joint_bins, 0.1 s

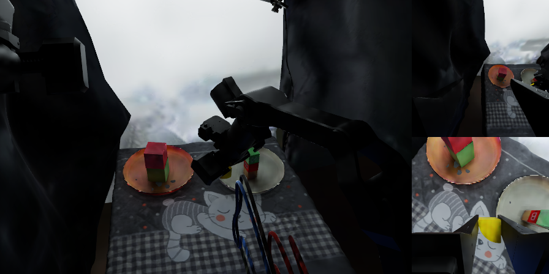R joints 22 124 110 -53 -5 -13, 468 -44 107, 32 23 -92, 59 -81 0, 25. L joints 1 84 120 -73 1 1, 347 255 425, 81 0 -59, 0 -100 0, 72. Camera -69 73 624, 78 -12 -61, -15 -99 0

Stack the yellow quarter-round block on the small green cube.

128 128 128 128 128 128 59 128 128 128 128 128 128 213
